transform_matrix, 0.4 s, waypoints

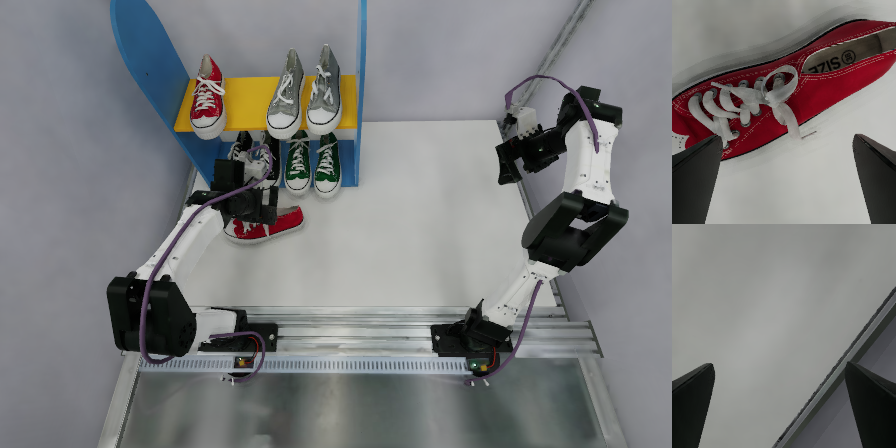R 398 -434 188, 39 23 -89, 50 -87 -1, 85. L 314 260 121, 55 -15 -82, -21 -98 4, 86. Camera -110 24 859, 47 3 -88, 0 -100 -3
right matrix: 0.774 0.501 0.387 0.398 0.445 -0.866 0.231 -0.434 0.450 -0.007 -0.893 0.188; gripper: 0.085
left matrix: 0.809 -0.206 0.551 0.314 -0.149 -0.978 -0.146 0.260 0.569 0.036 -0.822 0.121; gripper: 0.086

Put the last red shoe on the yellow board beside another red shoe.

right matrix: 0.774 0.501 0.387 0.398 0.445 -0.865 0.231 -0.434 0.450 -0.007 -0.893 0.188; gripper: 0.086
left matrix: 0.356 -0.842 0.404 0.292 -0.526 -0.538 -0.659 0.258 0.772 0.022 -0.635 0.130
